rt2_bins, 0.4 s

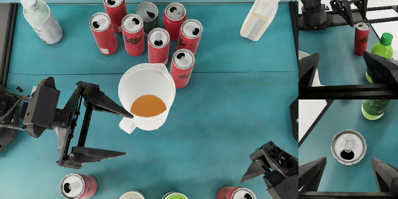R -181 -208 162, -33 48 -81, 82 57 1, 64. L -73 58 274, -17 -96 -20, -99 17 1, 64. Camera -165 6 807, 28 1 -96, 0 -100 -1

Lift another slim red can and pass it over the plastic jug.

0 120 139 107 128 128 128 0 128 128 128 128 128 128 0
